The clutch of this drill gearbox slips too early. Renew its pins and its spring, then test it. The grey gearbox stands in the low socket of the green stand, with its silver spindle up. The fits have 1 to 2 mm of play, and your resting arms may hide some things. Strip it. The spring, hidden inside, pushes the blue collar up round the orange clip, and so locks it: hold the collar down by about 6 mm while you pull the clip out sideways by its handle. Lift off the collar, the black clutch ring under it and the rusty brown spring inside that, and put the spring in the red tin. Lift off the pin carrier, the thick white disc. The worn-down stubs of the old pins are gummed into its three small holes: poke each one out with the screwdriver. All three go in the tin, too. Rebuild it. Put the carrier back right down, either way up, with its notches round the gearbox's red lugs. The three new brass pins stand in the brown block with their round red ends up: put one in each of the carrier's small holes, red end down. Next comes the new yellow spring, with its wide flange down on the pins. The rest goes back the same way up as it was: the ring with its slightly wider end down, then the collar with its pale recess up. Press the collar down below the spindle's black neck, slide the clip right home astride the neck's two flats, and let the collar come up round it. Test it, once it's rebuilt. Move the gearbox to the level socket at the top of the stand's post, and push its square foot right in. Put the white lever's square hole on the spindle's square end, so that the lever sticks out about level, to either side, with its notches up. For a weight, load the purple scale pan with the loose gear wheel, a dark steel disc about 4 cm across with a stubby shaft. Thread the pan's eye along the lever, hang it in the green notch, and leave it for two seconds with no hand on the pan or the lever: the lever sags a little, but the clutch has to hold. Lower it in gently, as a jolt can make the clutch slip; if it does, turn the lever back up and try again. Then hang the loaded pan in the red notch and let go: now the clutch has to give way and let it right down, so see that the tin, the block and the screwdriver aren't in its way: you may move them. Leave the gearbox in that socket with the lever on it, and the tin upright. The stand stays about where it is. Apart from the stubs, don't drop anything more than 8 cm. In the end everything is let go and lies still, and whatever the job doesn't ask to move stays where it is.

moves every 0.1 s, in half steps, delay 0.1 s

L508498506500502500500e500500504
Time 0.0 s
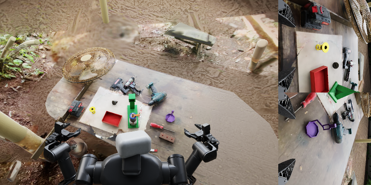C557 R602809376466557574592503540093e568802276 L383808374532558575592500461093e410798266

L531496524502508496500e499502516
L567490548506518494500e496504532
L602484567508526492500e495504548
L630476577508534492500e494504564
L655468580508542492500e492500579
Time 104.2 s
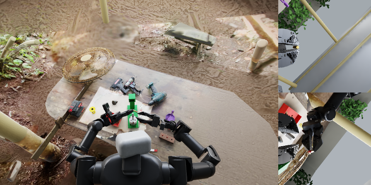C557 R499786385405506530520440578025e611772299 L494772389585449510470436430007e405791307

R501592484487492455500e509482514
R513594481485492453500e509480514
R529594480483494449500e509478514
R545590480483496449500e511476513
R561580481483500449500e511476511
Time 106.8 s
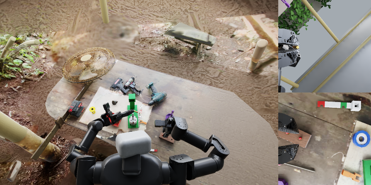C557 R554828364483599500499500600025e619753306 L497773388588453507472435429007e404789308

L567544436539522584493e443430553
L537578442550516601493e435414554
L488598465558508607493e432404544
L438594499562500601493e436402532
L407572527561494587493e443410517
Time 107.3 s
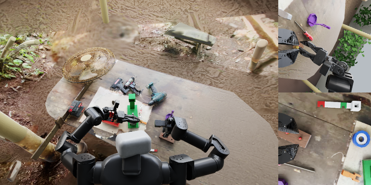C557 R554828364483599500499500600025e619753306 L504792378594534496510460409007e391772318

L408542535552492565493e454428505
L435516524532494538493e472454500
L472504508513498515493e488480499
L492502502
L496502502
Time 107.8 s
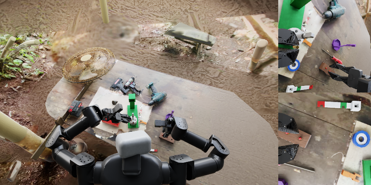C557 R554828364483599500499500600025e619753306 L489800383573567515524496403007e382759320

L496500502
L496500502
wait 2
L497514516502498504493e504500508
L496544538505498510493e517502519
L498552542505500512493e519504523
L501532518e513502513
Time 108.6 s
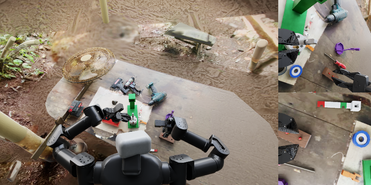C557 R554828364483599500499500600025e619753306 L488805388570569518525500403007e384759322

L502508504
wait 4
L500502500
L500506500
L500510500
L500512498
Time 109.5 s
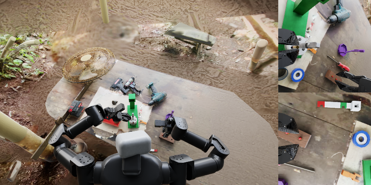C557 R554828364483599500499500600025e619753306 L488808390569571518525501403007e385760323

L500512498
L500512498
L500512498
L500512496
L500512498
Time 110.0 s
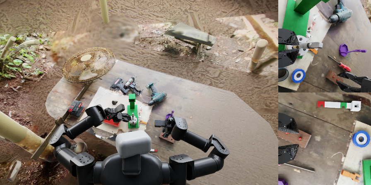C557 R554828364483599500499500600025e619753306 L488810390569571518524501403007e385760323

L500514498
L500500500
hold
hold
hold
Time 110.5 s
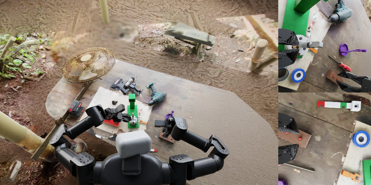C557 R554828364483599500499500600025e619753306 L489811390569571518524501403007e385761323

hold
L500490500
L498482500
L500482500
L500492500
hold
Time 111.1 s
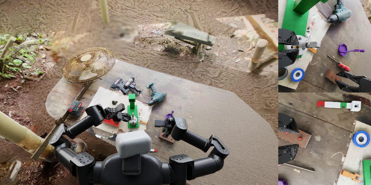C557 R554828364483599500499500600025e619753306 L489808390569571518524500403007e385760323

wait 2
L498502500
L500504500
L500508500
L500512498
L500514498
L498514498
L498512500
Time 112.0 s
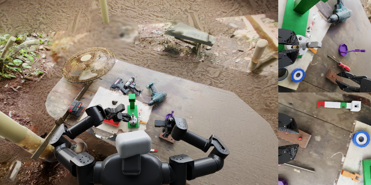C557 R554828364483599500499500600025e619753306 L489810390569570518524501403007e385760323

L498514498
L500514498
L500500500
hold
hold
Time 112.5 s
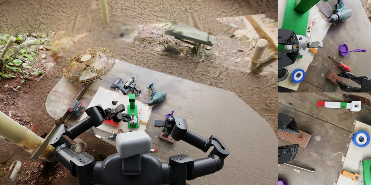C557 R554828364483599500499500600025e619753306 L489810390569571518524501403007e385761323

hold
hold
L500492498
L500482498
L502482500
L500492500
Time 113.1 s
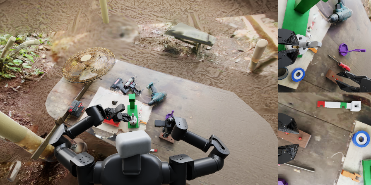C557 R554828364483599500499500600025e619753306 L489809389568571518525500403007e385760323

hold
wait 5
L502502500500500498493
L502504502
L498508502
L498510502
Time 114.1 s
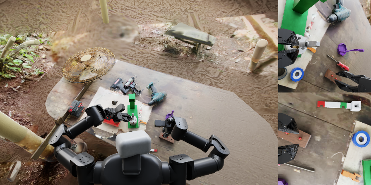C557 R554828364483599500499500600025e619753306 L489808389569570518524501403007e385760323

L498514500
L498514500
L498514498
L500514498
L498514498
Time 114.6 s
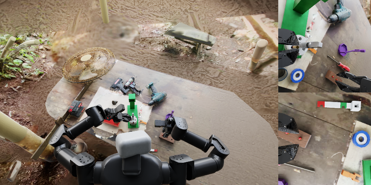C557 R554828364483599500499500600025e619753306 L489810390569570518524501403007e385761323

L500500500
L500500500500500500493
hold
hold
hold
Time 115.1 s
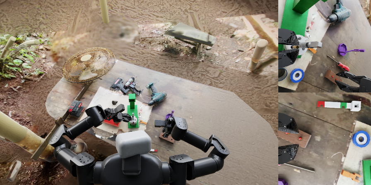C557 R554828364483599500499500600025e619753306 L489810390570569518524501403007e385761322

hold
L496492500
L494484498498498502493
L496484500
L502488502
L502496500
